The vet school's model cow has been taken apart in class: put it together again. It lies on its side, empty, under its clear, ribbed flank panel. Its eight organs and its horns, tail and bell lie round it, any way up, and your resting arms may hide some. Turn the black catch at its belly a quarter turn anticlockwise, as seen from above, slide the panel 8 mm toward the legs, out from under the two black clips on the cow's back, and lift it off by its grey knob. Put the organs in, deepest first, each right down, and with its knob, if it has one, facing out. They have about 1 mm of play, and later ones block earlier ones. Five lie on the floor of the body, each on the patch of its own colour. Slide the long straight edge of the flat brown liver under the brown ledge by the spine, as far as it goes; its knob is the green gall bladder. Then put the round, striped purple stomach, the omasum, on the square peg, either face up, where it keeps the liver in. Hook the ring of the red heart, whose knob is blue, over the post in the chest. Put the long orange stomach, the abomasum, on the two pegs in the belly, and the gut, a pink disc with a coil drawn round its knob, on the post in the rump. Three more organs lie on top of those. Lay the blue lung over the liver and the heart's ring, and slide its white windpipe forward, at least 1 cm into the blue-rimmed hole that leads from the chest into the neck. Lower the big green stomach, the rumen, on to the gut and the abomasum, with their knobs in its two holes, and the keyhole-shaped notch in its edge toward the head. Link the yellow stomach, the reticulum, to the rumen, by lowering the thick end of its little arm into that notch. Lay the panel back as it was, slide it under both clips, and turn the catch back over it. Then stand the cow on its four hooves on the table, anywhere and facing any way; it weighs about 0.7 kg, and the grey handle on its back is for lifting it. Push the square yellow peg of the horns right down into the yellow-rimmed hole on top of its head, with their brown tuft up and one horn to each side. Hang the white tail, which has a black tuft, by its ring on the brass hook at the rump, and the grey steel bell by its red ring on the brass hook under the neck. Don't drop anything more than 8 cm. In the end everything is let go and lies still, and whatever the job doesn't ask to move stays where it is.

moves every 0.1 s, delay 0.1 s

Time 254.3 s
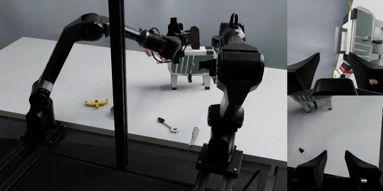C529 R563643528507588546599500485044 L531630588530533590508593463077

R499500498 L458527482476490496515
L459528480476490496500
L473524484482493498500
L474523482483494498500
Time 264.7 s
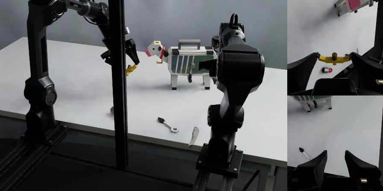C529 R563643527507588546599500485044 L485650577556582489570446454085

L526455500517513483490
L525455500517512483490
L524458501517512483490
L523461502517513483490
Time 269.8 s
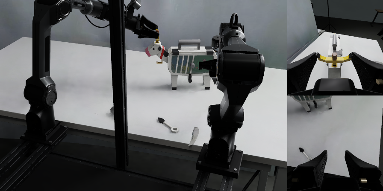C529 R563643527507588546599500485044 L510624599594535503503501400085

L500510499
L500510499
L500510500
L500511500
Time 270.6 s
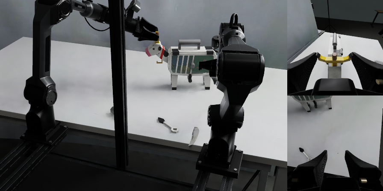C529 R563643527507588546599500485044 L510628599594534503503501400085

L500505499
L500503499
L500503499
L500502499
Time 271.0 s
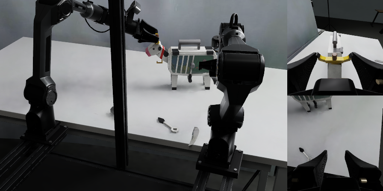C529 R563643527507588546599500485044 L510629599594534503503500400085

L500502499
L500502499
L500502499
L500502499
L500502499
L500502499
hold
L500502499500500501514
L500502500500500501510
L500501500500500500507
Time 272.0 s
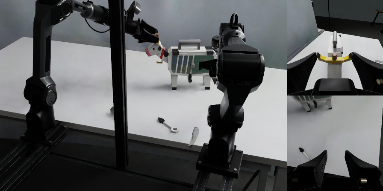C529 R563643527507588546599500485044 L510630599594535504504500400091

L500497500
L500496500
L500496500
L487492499
L474487499
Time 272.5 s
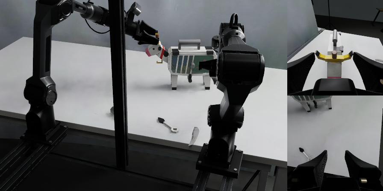C529 R563643527507588546599500485044 L510631599593536504504500400095

L476486483502505504460
L483486468504510508460
L491491467503510509460
L496495461503511511478
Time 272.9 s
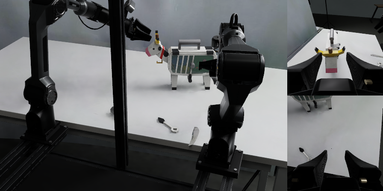C529 R563643527507588546599500485044 L503627594592540500499504400053

L498497458505511512491
L498497464504510511500
L495497463506510512500
L491497461508510514500
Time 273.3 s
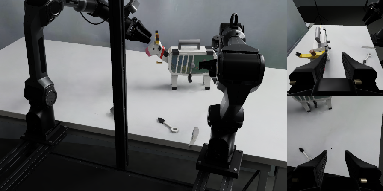C529 R563643527507588546599500485044 L503626582585551491485508401038

L493496471507507511500
L491499472508507512500
L489502471509507514500
L492510469509509517500
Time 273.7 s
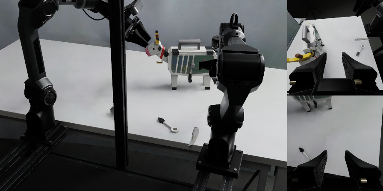C529 R563643527507588546599500485044 L501626572576564488474513404038

L496518470508510519500
L502526475506510519500
L508530479505510518500
L509527487503507514500
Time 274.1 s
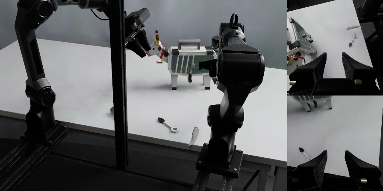C529 R563643527507588546599500485044 L500633560559579484458513410038

L510529487503507513500
L511530485503508514500
L510525486503508512500
L510527485504508513500
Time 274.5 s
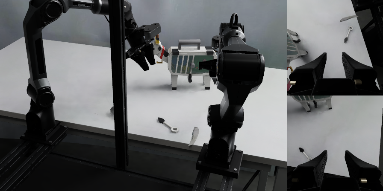C529 R563643527507588546599500485044 L503643555543588481446507416038

L510529484506509513500
L509525487506507511500
L508526486507508511500
L509528484508509512500
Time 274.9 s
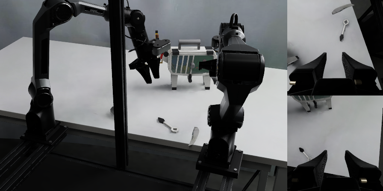C529 R563643527507588546599500485044 L506653549527594481437503423038

L508523486507508510500
L507523486507508510500
L507521488508508509500
L507520488508507508500
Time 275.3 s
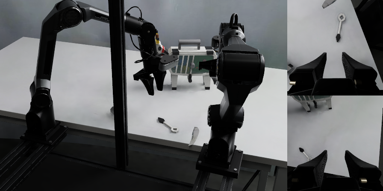C529 R563643527507588546599500485044 L508663543513598486428500430038

L506513492506505505500
L505510494506504504500
L505508495506504503500
L505508495505504503500
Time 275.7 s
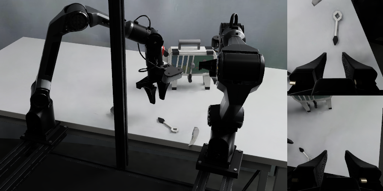C529 R563643527507588546599500485044 L509668539505599491423498436038

L505507496505503503500
L504505497504502502500
L504505497504502502500
L504505497504502502500
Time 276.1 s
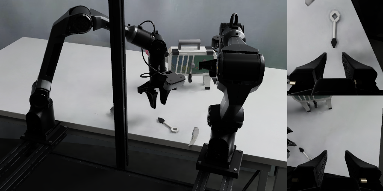C529 R563643527507588546599500485044 L510671537501600495421498439038

L504505497504502502500
L504503498503501501500
L503500500
L503498502
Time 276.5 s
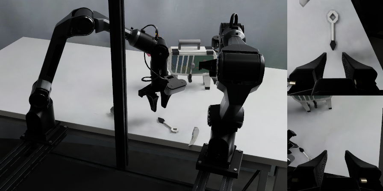C529 R563643527507588546599500485044 L510674535498600497419497441038

L503497502
L503497502
L503498502
L502499502
hold
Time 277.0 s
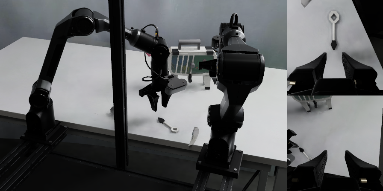C529 R563643527507588546599500485044 L511673536499600498419498441038

hold
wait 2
L503509496
L505516493
L505516493
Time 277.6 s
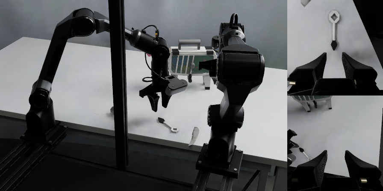C529 R563643527507588546599500485044 L511674535498600499419498441038

L505516495
L505515497501501498500
L503515497
L501514497
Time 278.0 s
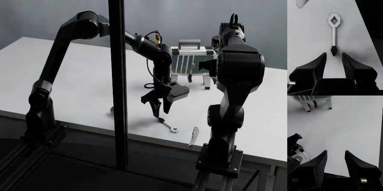C529 R563643527507588546599500485044 L513679533498600499419498441038

L500510498
L500510499
L499510500
L499512500
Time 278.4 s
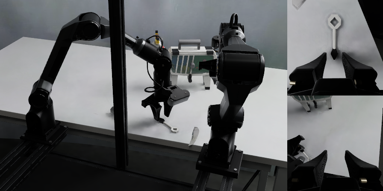C529 R563643527507588546599500485044 L513682533499600500419499441038

L499511500
L499508499
L499505500
L498504500
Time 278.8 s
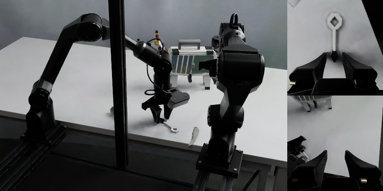C529 R563643527507588546599500485044 L513684533498600500419499441038

L498503500
L498503500
L499502500
hold
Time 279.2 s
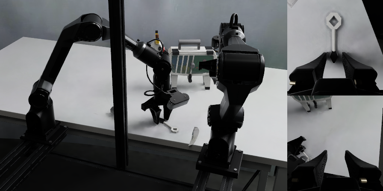C529 R563643527507588546599500485044 L513685533498600500419499441038

hold
hold
hold
L500500500500500500462
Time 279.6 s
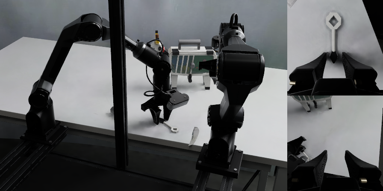C529 R563643527507588546599500485044 L513685533499600500419499441038

L500500500500500500462
L500500500500500500478
L500500500500500500482
L500500500500500500482
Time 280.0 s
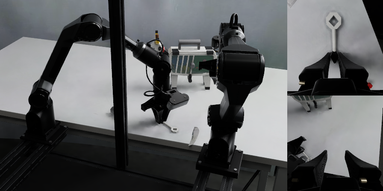C529 R563643527507588546599500485044 L513685533499600500419499441019

L500500500500500500482
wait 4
R495502502499504507500 L500491501497497499490
R489503505498509513500 L499482501493494497490
R484502507498513518500 L500480503489489495490
R482502509497515520500 L501481504485485493490
R482500510497516520500 L501484504484484493490
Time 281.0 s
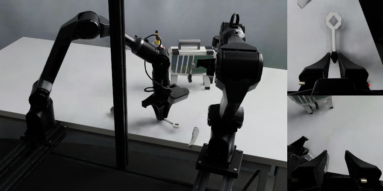C529 R560643528500589545597512477044 L513681533503600493424498435019

R483499511497516520500 L503485504484484492490
R483498512496516520500 L506483505484483490490
R483498512496516520500 L509481507485483489490
R484497513496516520500 L511479510486483488490
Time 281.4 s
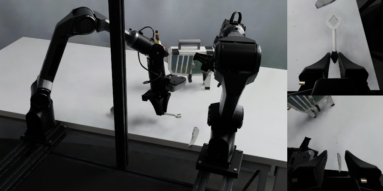C529 R554644531488590543587530460044 L513678535514597478438491422019

R484497513496517520500 L511478512487483487490
R485496514496517520500 L511476514487482487490
R485495514496517520500 L512475516488482486490
R487494516495516520500 L512473519489482486490
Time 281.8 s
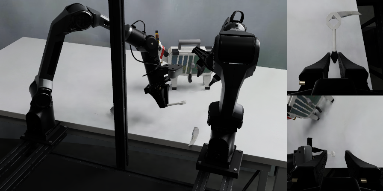C529 R549644534477588542570544444044 L516672540531590469454485413019

R487493516495516520500 L512472521490482486490
R488493517495516520500 L510472524490481486490
R488493517495516520500 L510471526490481485490
R489492517495516519500 L508470528491481485490
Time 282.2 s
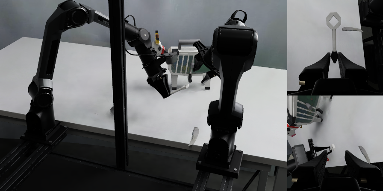C529 R545642538467584542549554431044 L519665547549581468471480406019

R489492517494516519500 L507469530492481485490
R490491518494516520500 L505468533493481485490
R491491519494516520500 L504468535493480485490
R492490520495516520500 L503476524496487489490
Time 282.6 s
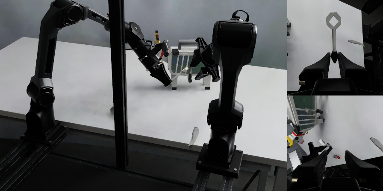C529 R542641543457580543524555420044 L520657557567570474489474404019

R493490521494516520500 L503484512498493493490
R495490521494516520500 L502490504500498497490
R496489521494516520500 L502492501
R497489521494516520500 L502493501
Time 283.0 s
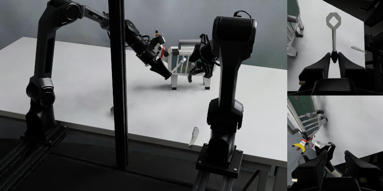C529 R540639549450573546498552415044 L520654562573565479497472404019

R497489522494515520500 L502493501
R499489521494514519500 L502493501
R500490519495513517500 L502494500
R500491516496511514500 L501496501
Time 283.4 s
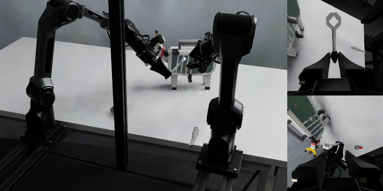C529 R539637555444566550474544414044 L521653562573565479497472404019

R500494511497507510500 L501497501
R501494511498506508500 L501498501
R502494511498506508500
R502494512497507510500
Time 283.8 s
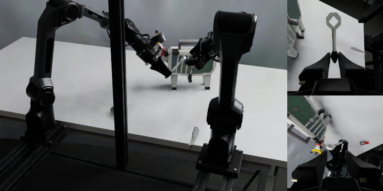C529 R538636557442562553463538415044 L521653562574564479497473404019

R502494513497507510500
R502494512498506509500
R501495509499504507500
R501496506499502504500
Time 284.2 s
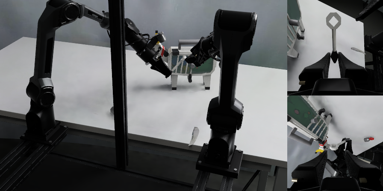C529 R539635560441559555455532417044 L521652562574564479497473404019

R501497504499501503500
R501497504
R501498503
R500498503
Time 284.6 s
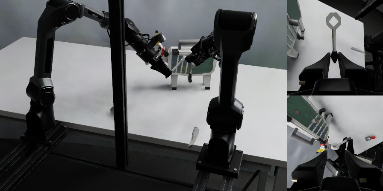C529 R539634561441559555454531417044 L521652562574564479497473404019

R500498502
R500498502
hold
hold
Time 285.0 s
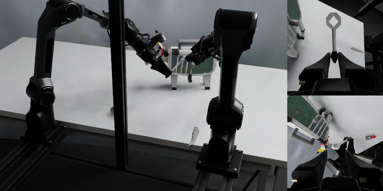C529 R539634561440558555453530417044 L521652562574564479497473404019

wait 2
R496505504
R492509507500501501500
R491510509
R492511508
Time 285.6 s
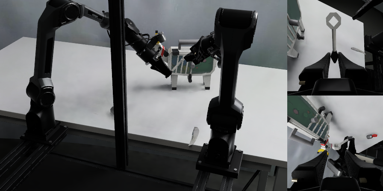C529 R538634563439557555452529417044 L521652562574564479497473404019

R493512506
R494512505
R495511503
R495511503
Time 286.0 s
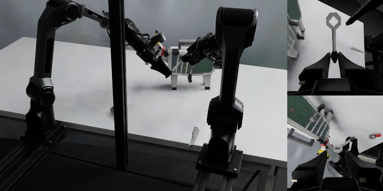C529 R535636566439556556451529418044 L521652562574564479497473404019

R495511503
R495511503
R497509501
R499508500
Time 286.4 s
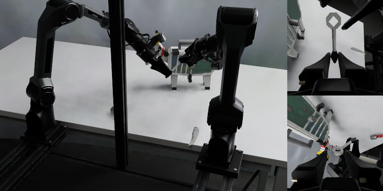C529 R534638567439556556451529418044 L521652562574564479497473404019

R500507499
R499506498
R499506498
R500506498
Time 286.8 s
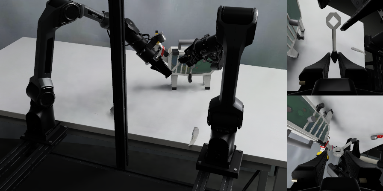C529 R534639567439557556451529418044 L521652562574564479497473404019

R500504498
R500502499
hold
hold
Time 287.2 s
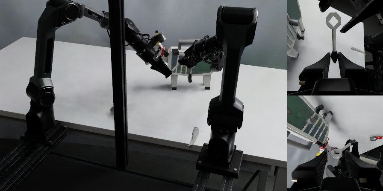C529 R534640567440557556451529418044 L521652562574564479497473404019

hold
R500500500500499500460
R500500500500500500460
R500500500500500500473
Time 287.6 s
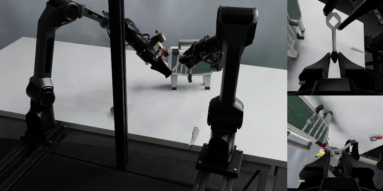C529 R534640567440557556452529418026 L521652562574564479497473404019

R500500500500500500476
R500500500500500500476
R500500500500500500476
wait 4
L500500500500500500514
L500500500500500500511
L500500500500500500508
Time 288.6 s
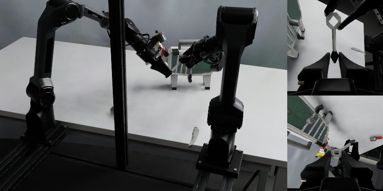C529 R533640567440557556452529418025 L521652562574564479497473404025

hold
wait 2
L489492502
L479484505
L471494493502506506516
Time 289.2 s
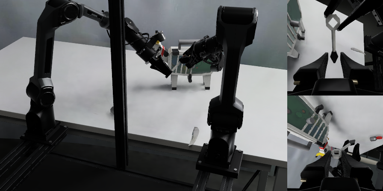C529 R533640567440557556452529418025 L520650563575563480497473404030

L467511481505512512516
L475517481504510511508
L477523477504512513500
L477526474506513514500
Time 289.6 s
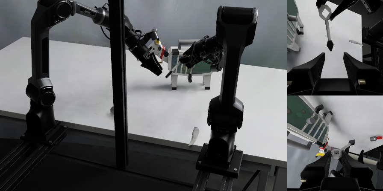C529 R533640567440557556452529418025 L512650560568570477490478403046

R514501507502501497490 L473529471507516516500
R527502514503503493490 L470529472508517517500
R524501513503503494490 L477521481506512512500
R530500515504503492490 L480517485505510511500
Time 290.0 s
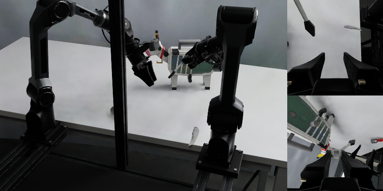C529 R537641569442559557452532418025 L505657552552581473478483404046

R535501517504503491490 L480516487505510510500
R543501519505504489490 L477517486506511511500
R531500514504503491490 L482514489504508509500
R532500513504503491490 L482514490505508509500
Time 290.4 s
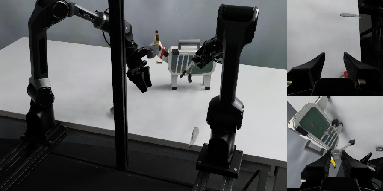C529 R547642573450561561452539422025 L500661548542587473469486406046

R537501513503504490490 L480514491506509509500
R545501515504505489490 L477515490507511511500
R534500511503503492490 L482512493505508508500
R534500511503502490490 L481512493505508508500
